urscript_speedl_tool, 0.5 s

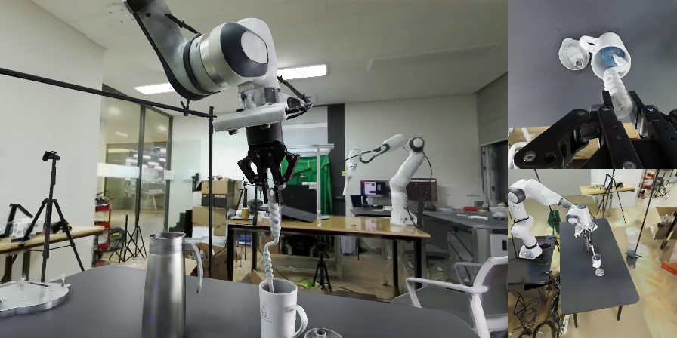R 40 18 525, 14 98 16, -90 6 43, 22. Camera 344, 0 -8 100, 100 -1 0

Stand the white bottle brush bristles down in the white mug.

speedl(in_tool([0.000, -0.001, -0.001, 0.00, -0.01, 0.00]), a=5)
rq_move(105)
